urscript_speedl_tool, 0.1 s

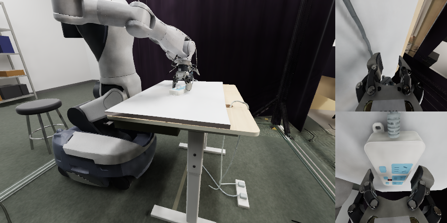R 76 210 897, -11 98 -15, 82 1 -57, 103. L 202 159 1080, 65 70 -28, 70 -70 -12, 44. Camera 222, -1 36 93, 100 2 0

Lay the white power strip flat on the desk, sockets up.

speedl(in_tool([0.000, 0.000, 0.000, 0.00, 0.00, 0.00]), a=5) # right
rq_move(43) # right
speedl(in_tool([0.000, 0.000, 0.000, 0.00, 0.00, 0.00]), a=5) # left
rq_move(165) # left
